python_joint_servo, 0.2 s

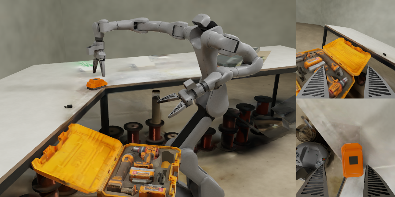R joints 29 -57 -100 -61 18 -73 78, 553 -507 1149, 6 2 -100, 34 -94 1, 118. L joints 142 -17 -9 -167 -16 32 -11, 348 249 1128, 92 -2 -40, 11 -95 31, 119. Camera 962 1690 1760, -32 -88 -34, -94 34 0
right.servo_j([0.506, -1.000, -1.751, -1.063, 0.307, -1.267, 1.364])
right.gripper.move(0.118)
left.servo_j([2.475, -0.292, -0.153, -2.912, -0.285, 0.555, -0.197])
left.gripper.move(0.119)

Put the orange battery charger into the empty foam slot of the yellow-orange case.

right.servo_j([0.523, -0.945, -1.798, -0.986, 0.311, -1.238, 1.368])
right.gripper.move(0.119)
